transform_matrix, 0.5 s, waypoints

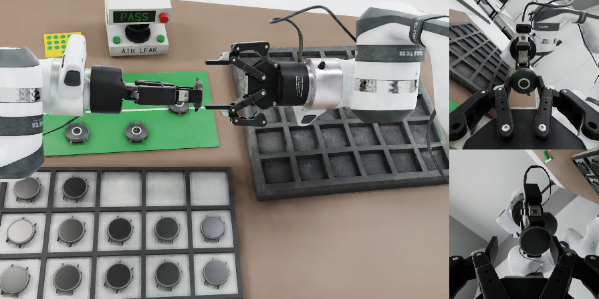R 501 -90 233, -8 100 0, -71 -6 -70, 70. L 485 -65 224, 3 -100 -4, -67 -5 74, 46. Camera 3 -1 858, 51 -15 -85, -4 -99 15
right matrix: 0.697 -0.713 -0.081 0.501 0.055 -0.060 0.997 -0.090 -0.715 -0.699 -0.003 0.233; gripper: 0.070
left matrix: 0.737 -0.675 0.027 0.485 -0.009 -0.050 -0.999 -0.065 0.675 0.736 -0.043 0.224; gripper: 0.046

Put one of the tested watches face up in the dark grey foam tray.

right matrix: 0.708 -0.704 -0.058 0.502 0.044 -0.038 0.998 -0.085 -0.705 -0.710 0.004 0.232
left matrix: 0.706 -0.705 0.060 0.498 0.040 -0.045 -0.998 -0.071 0.707 0.707 -0.004 0.233; gripper: 0.006
